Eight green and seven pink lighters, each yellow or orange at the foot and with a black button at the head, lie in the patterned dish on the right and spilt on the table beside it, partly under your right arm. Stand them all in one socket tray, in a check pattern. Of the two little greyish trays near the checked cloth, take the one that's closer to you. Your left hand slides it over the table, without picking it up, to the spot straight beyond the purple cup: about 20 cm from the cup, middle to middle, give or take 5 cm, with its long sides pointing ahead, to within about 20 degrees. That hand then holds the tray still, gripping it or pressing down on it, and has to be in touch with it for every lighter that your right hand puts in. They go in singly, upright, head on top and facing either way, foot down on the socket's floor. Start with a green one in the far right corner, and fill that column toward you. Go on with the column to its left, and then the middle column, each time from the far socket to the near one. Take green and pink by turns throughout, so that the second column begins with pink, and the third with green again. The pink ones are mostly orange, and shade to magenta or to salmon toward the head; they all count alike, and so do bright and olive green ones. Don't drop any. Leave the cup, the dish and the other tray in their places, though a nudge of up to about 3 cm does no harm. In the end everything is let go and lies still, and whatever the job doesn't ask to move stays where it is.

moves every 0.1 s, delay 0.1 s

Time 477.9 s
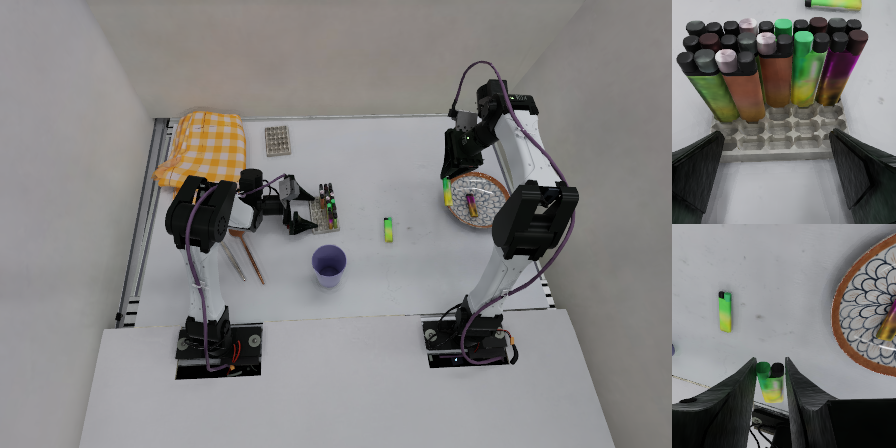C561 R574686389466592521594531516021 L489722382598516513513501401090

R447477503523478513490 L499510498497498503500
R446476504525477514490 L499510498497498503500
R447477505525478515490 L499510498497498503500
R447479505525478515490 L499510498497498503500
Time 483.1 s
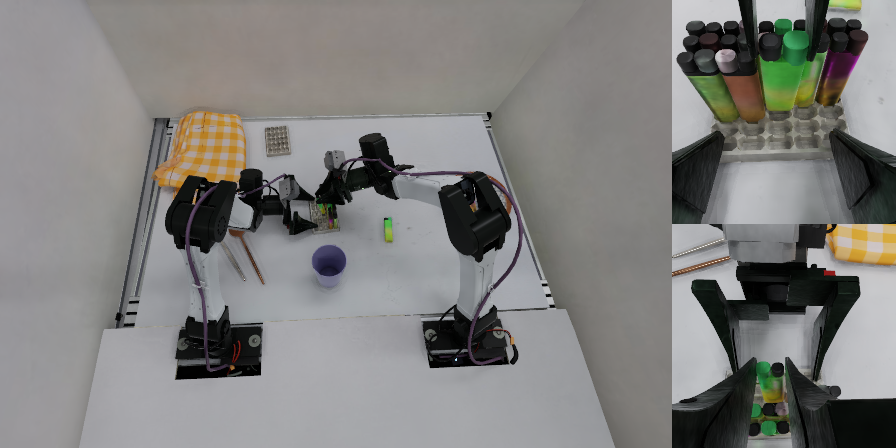C561 R490700380405527486485497599021 L489722382598516513513501401090

L499510498497498503500
L499510498497498503500
R501502500 L499510498497498503500
R502504500 L499510498497498503500
R503506500 L499510498497498503500
R503507500 L499510498497498503500
R503507500 L499510498497498503500
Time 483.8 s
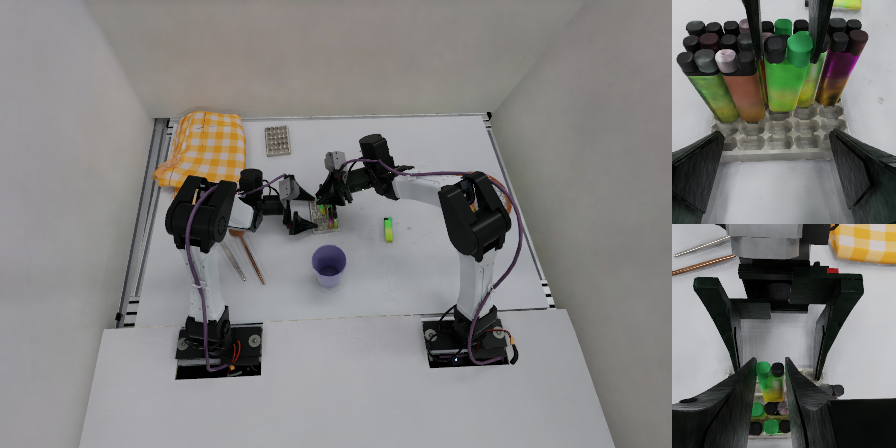C561 R490701379405527486484497599021 L489722382598516513513501401090

R502506500 L499510498497498503500
R502506501 L499510498497498503500
R501505501 L499510498497498503500
R500505501 L499510498497498503500
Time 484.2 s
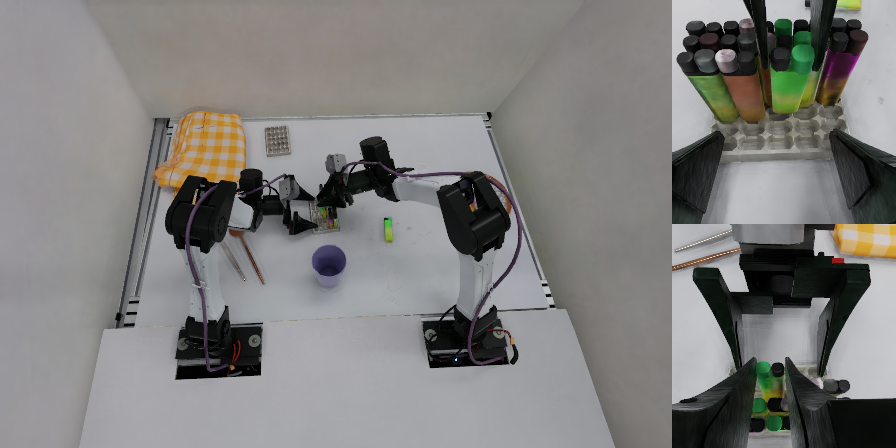C561 R491703379405527486484498599021 L489722382598516513513501401090

R499505501 L499510498497498503500
R499504501 L499510498497498503500
R499505501 L499510498497498503500
R499506502 L499510498497498503500
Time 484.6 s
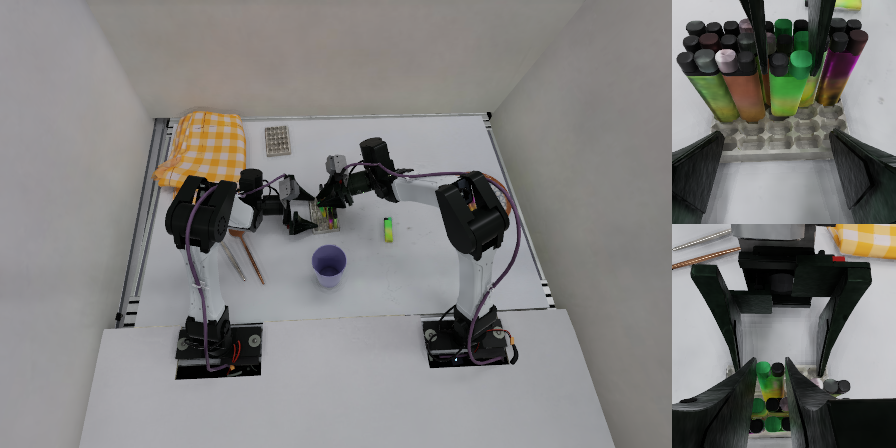C561 R490704379405526485484497599021 L489722382598516513513501401090

R499507502 L499510498497498503500
R500507501 L499510498497498503500
R500507501 L499510498497498503500
R500506500 L499510498497498503500
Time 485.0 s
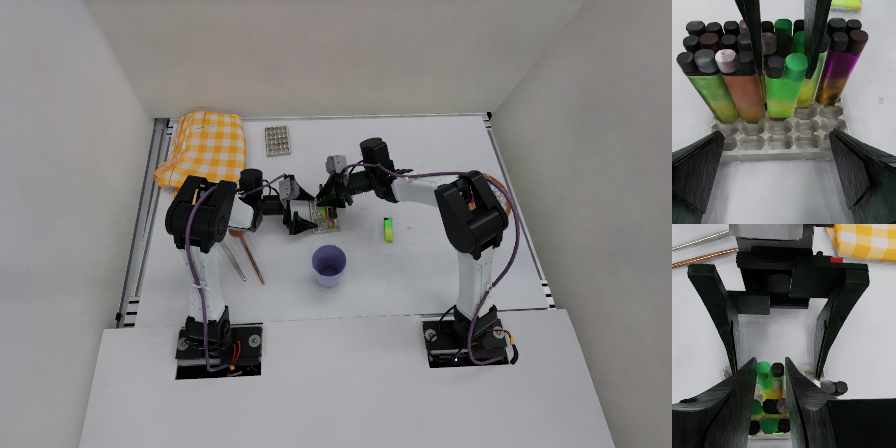C561 R490704380404525486484495599021 L489722382598516513513501401090

R501505500 L499510498497498503500
R501505500 L499510498497498503500
R501505500 L499510498497498503500
R501505500 L499510498497498503500
R501505500 L499510498497498503500
R501504500 L499510498497498503500
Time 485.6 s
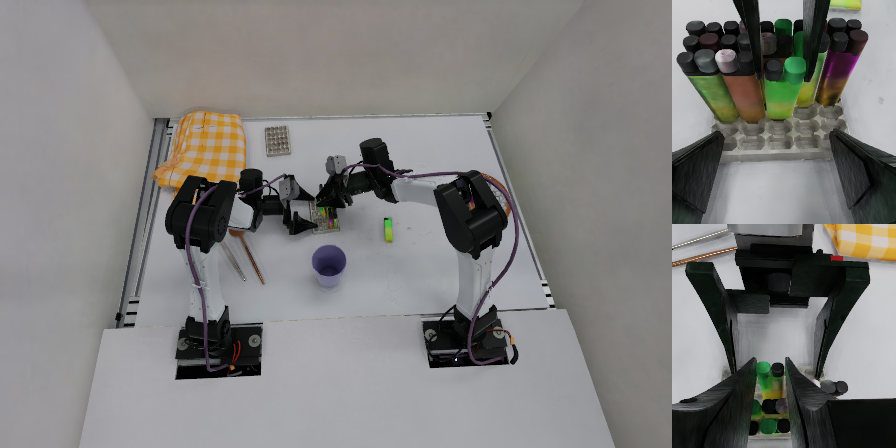C561 R490704380404526486484495599021 L489722382598516513513501401090

R501502499 L499510498497498503500
R501502500 L499510498497498503500
R501502500 L499510498497498503500
R501502500 L499510498497498503500
R501502499 L499510498497498503500
R501502500 L499510498497498503500
R501502500 L499509498497498503500
R501502500 L499510498497498503500
L499510498497498503500
R500501500 L499510498497498503500
R500499500 L499510498497498503500
R500499499500500500514 L499510498497498503500
L499509498497498503500
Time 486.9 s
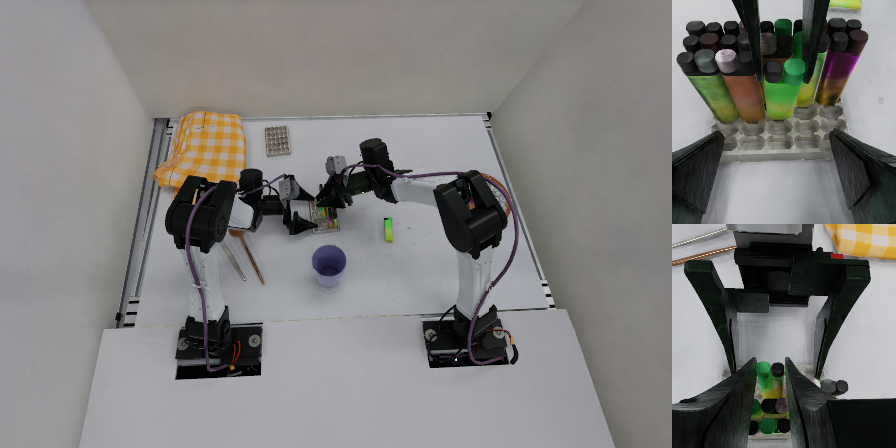C561 R490705380404526486484495599022 L489722382598516513513501401090

L499510498497498503500
R500499500500501499494 L499510498497498503500
R501497501500501499493 L499510498497498503500
R501496501500501499493 L499510498497498503500
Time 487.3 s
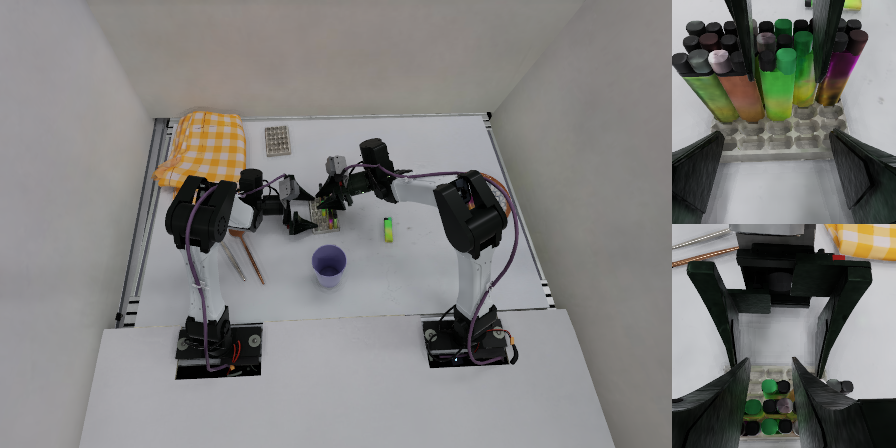C561 R490705380404525485484496599030 L489722382598516513513501401090

R502491500 L499510498497498503500
R504486500 L499510498497498503500
R509478501 L499510498497498503500
R514471502 L499510498497498503500
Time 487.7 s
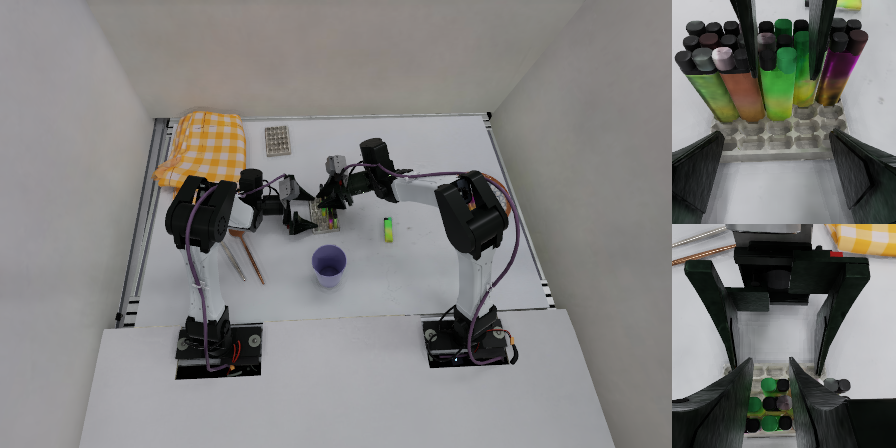C561 R491704380405527486485497599027 L489722382598516513513501401090

R525464505 L499510498497498503500
R533458507504499503500 L499509498497498503500
R539459509503503501508 L499510498497498503500
R541461509500508498508 L499510498497498503500
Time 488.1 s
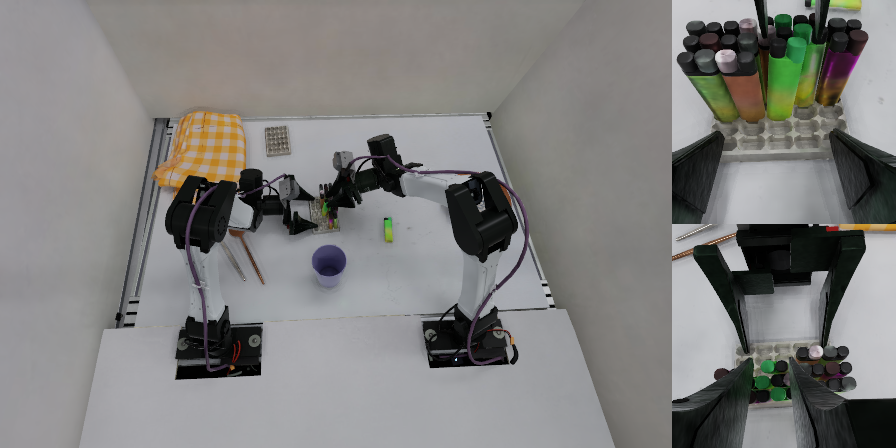C561 R499703380406532488489505599027 L489722382598516513513501401090

R538461508500510497508 L499510498497498503500
R536465508500513495500 L499510498497498503500
R537469509499514493500 L499510498497498503500
R539474510497516492500 L499510498497498503500
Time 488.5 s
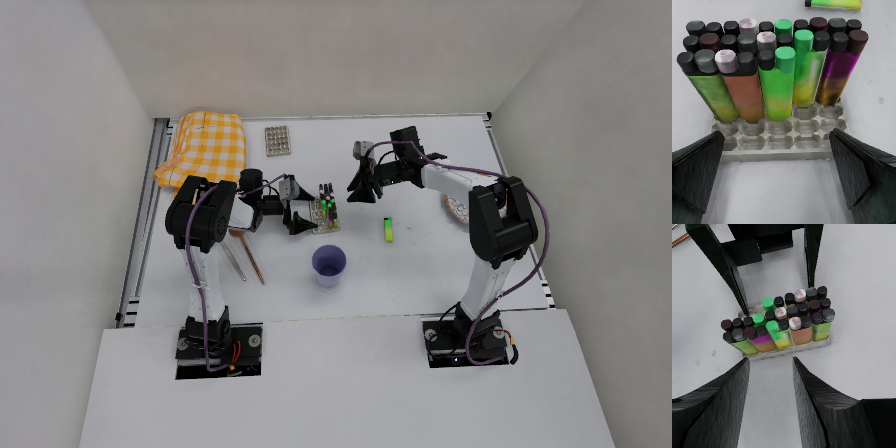C561 R512698382408540498503514599033 L489722382598516513513501401090

R541478511495517491500 L499510498497498503500
R542478513495517491500 L499510498497498503500
R541476514496517491500 L499510498497498503500
R540472517498517492500 L499510498497498503500
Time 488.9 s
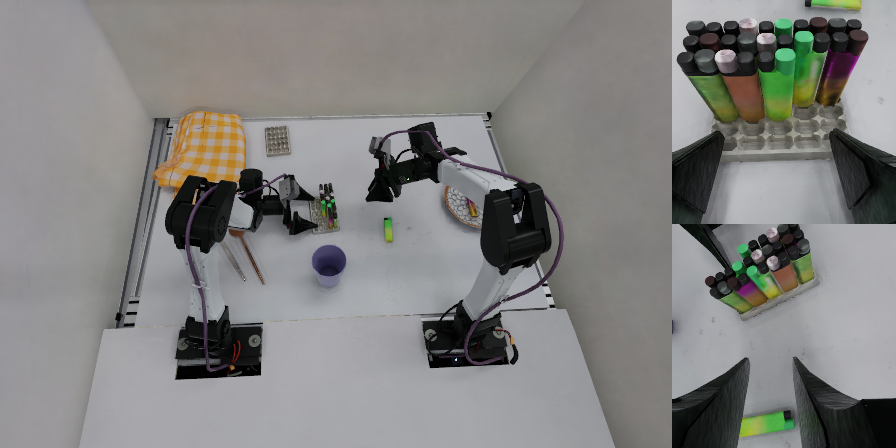C561 R526700383416554507524525594033 L489722382598516513513501401090

R540471517498518492500 L499510498497498503500
R540472517498518491500 L499510498497498503500
R541474518498518491500 L499510498497498503500
R542476518498517491500 L499510498497498503500
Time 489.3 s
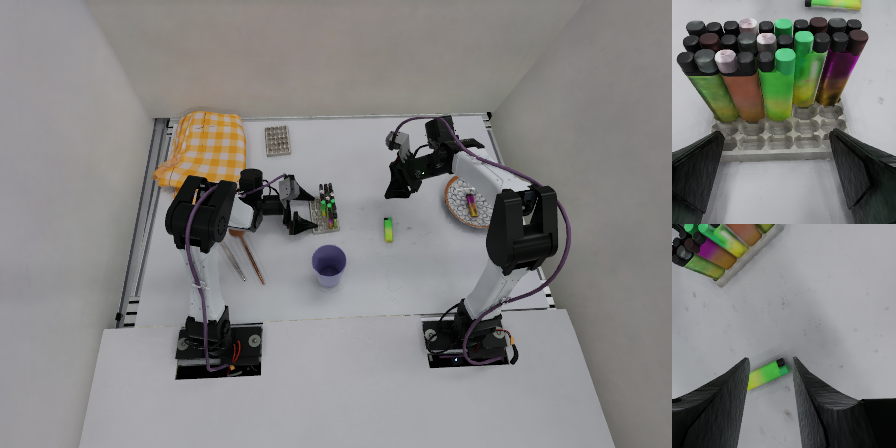C561 R540699385427566515545531583033 L489722382598516513513501401090

R542477518498517491500 L499510498497498503500
R543480518497517490500 L499510498497498503500
R543484519496518490500 L499509498497498503500
R543489519494518490500 L499510498497498503500
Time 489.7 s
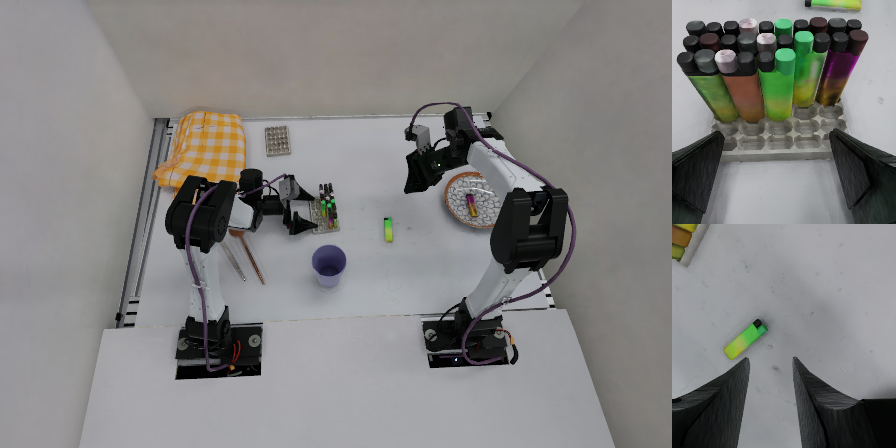C561 R554697388439577521564531570033 L489722382598516513513501401090

R544494518493518490500 L499510498497498503500
R545497518492518489500 L499510498497498503500
R545497518493518489500 L499510498497498503500
R545498518493518489500 L499510498497498503500
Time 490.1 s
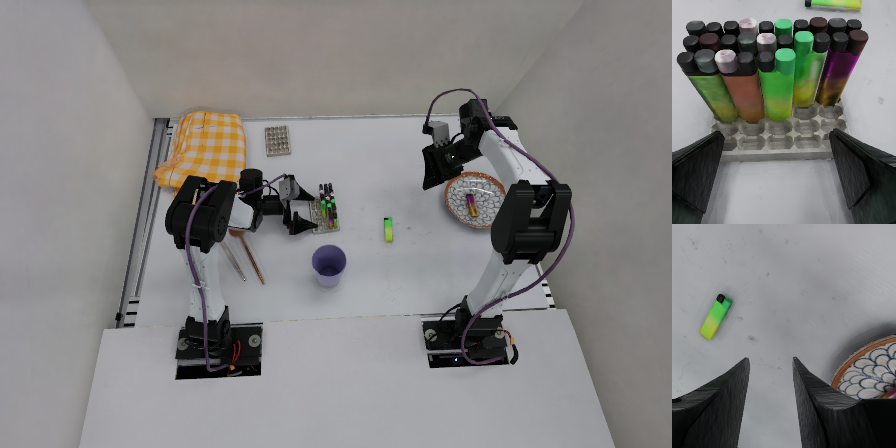C561 R568698390454587520580530553033 L489722382598516513513501401090

R546500518493518488500 L499509498497498503500
R546502517493518488500 L499510498497498503500
R532499516497512492500 L499510498497498503500
R532501515497512492500 L499510498497498503500
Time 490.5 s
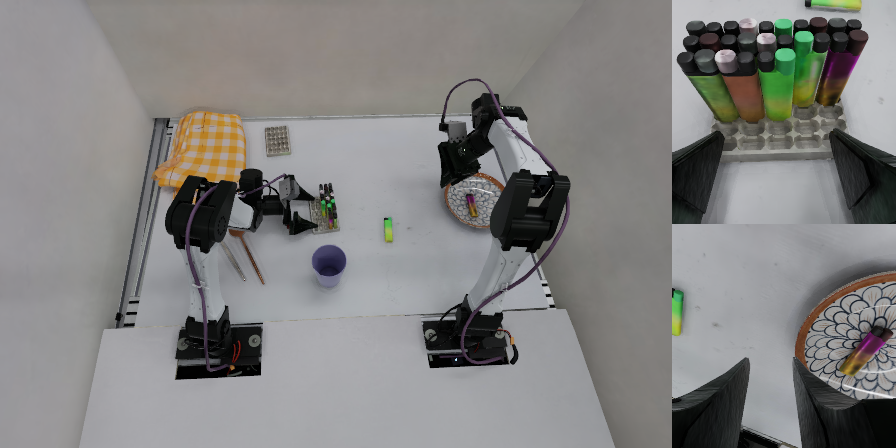C561 R582700393470594515591524534033 L489722382598516513513501401090

R534502516496513491500 L499510498497498503500
R527499518499510493500 L499510498497498503500
R531504518497511492500 L499510498497498503500
R534505515496512491500 L499510498497498503500
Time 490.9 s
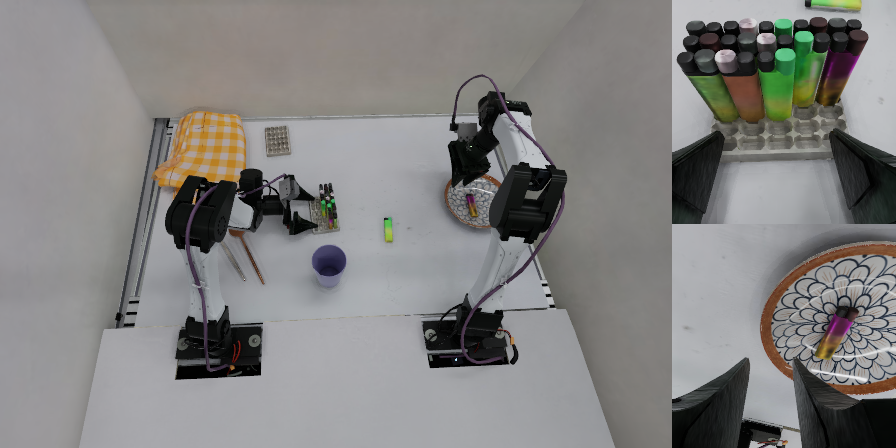C561 R591703394480598509596518521033 L489722382598516513513501401090

R530502517498511492500 L499510498497498503500
R529503515499510493500 L499510498497498503500
R525501512499509494500 L499510498497498503500
R523499514500508494500 L499510498497498503500
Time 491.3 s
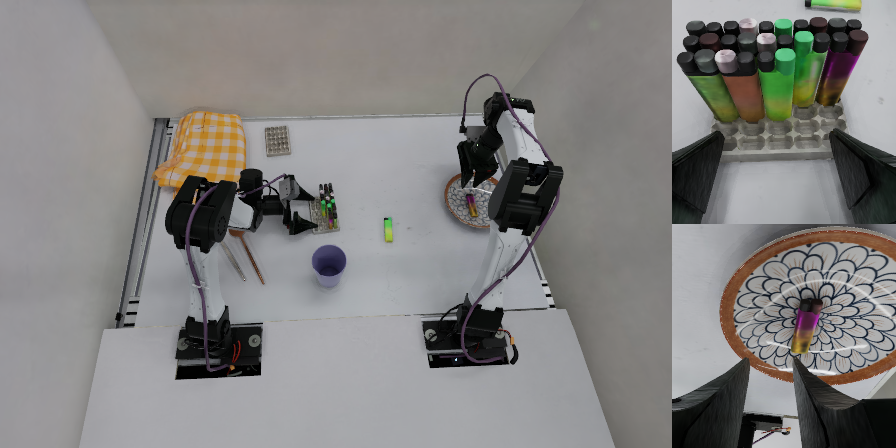C561 R599707396488599502599511509033 L489722382598516513513501401090

R520499515501507494500 L499510498497498503500
R517499513501506495500 L499510498497498503500
R512498512502504497500 L499510498497498503500
R508499512504502498500 L499510498497498503500
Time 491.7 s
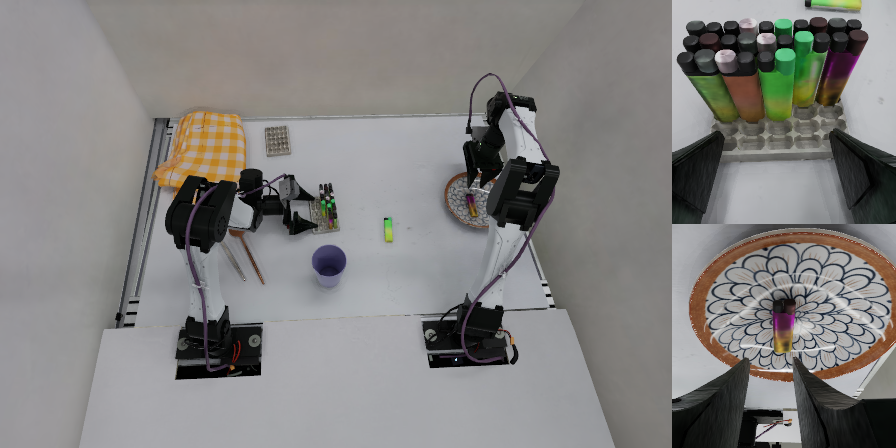C561 R604708397494600497600506502033 L489722382598516513513501401090

R505501512505501499500 L499510498497498503500
R503503512506501500500 L499510498497498503500
R503505512506501500500 L499510498497498503500
R502506512507500500500 L499510498497498503500
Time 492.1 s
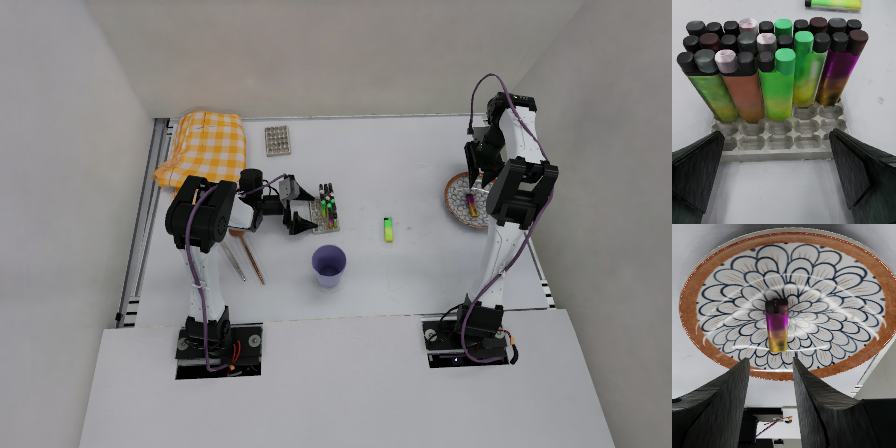C561 R605709397496600495600504501033 L489722382598516513513501401090

R503505514507500500500 L499510498497498503500
R503501516508500500500 L499510498497498503500
R503496518509500500500 L499510498497498503500
R503496517509500500500 L499510498497498503500
